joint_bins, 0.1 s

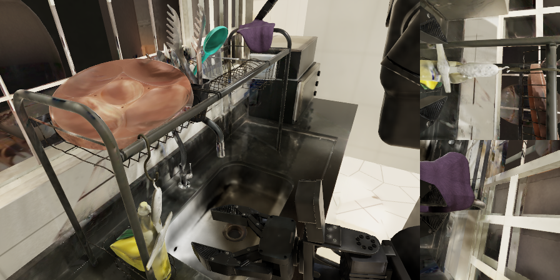R joints 1 -131 -22 -106 -150 47 -22, 503 -274 583, 62 12 -78, 20 -98 0, 9. L joints 64 19 38 -119 45 -17 -14, 267 525 294, 98 14 -16, 14 -99 0, 75. Camera 80 769 666, 48 -72 -51, -84 -54 -4

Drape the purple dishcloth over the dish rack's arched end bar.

128 129 129 127 129 127 128 0 128 128 128 128 128 128 128 188
